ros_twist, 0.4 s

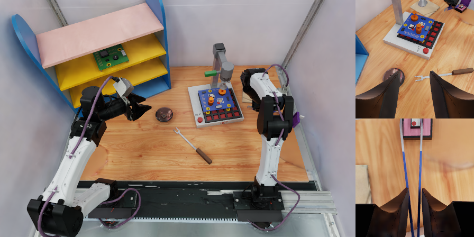R 403 -388 87, -9 -72 -69, -98 18 -6, 19. L 284 144 318, 57 -80 -18, -82 -58 1, 42. Camera -180 -12 966, 52 4 -85, 2 -100 -4

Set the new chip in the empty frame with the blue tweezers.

right_twist: {linear: {x: 0.001, y: 0.000, z: 0.000}, angular: {x: 0.00, y: 0.00, z: 0.00}}
right_gripper: {position: 0.016}
left_twist: {linear: {x: 0.000, y: 0.000, z: 0.000}, angular: {x: 0.00, y: 0.00, z: 0.00}}
left_gripper: {position: 0.042}
